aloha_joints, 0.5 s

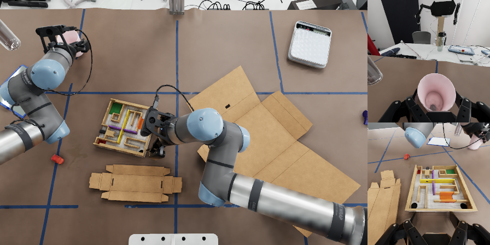R joints 23 -45 66 -35 104 7, 420 78 10, 13 53 -84, 97 -23 0, 88. L joints -44 -127 -51 -150 -67 -68, 791 391 48, 82 14 -55, 17 -99 0, 88. Camera 189 -20 792, 35 -1 -94, -1 -100 1
[-0.769, -2.218, -0.885, -2.621, -1.161, -1.180, 1.00, 0.408, -0.781, 1.148, -0.603, 1.821, 0.115, 1.00]

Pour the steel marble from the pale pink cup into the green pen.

[-0.767, -2.216, -0.889, -2.621, -1.160, -1.181, 0.52, 0.408, -0.781, 1.148, -0.603, 1.821, 0.115, 1.00]
